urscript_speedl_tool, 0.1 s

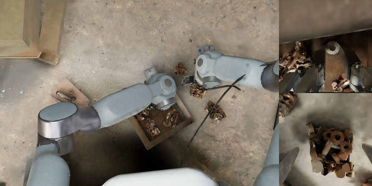R 226 1434 340, 0 100 0, 100 0 -6, 96. L 62 1435 267, -1 100 1, 92 0 38, 22. Camera 1450, 0 98 21, 100 0 0

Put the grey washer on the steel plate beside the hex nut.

speedl(in_tool([0.000, 0.000, 0.000, 0.00, 0.00, 0.00]), a=5) # right
rq_move(13) # right
speedl(in_tool([-0.008, -0.007, -0.079, 0.00, 0.00, 0.00]), a=5) # left
rq_move(255) # left
